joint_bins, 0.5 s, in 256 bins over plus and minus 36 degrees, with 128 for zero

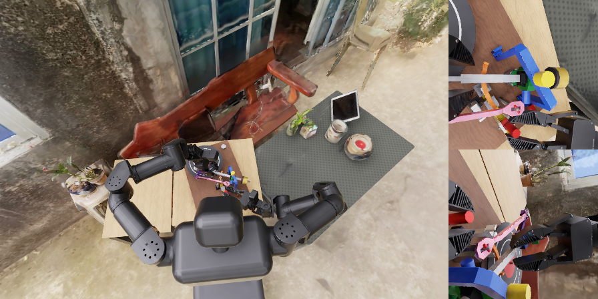R joints -79 -63 143 -127 -44 -35 -26, 300 -41 120, 54 82 -17, 82 -56 -10, 21. L joints -94 41 -96 -108 41 36 -56, 410 10 152, -17 -48 -86, -94 33 -1, 30. Camera -93 -20 1300, 49 -3 -87, -9 -100 -2

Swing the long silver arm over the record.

128 128 128 128 128 128 128 53 118 133 131 127 132 130 117 82
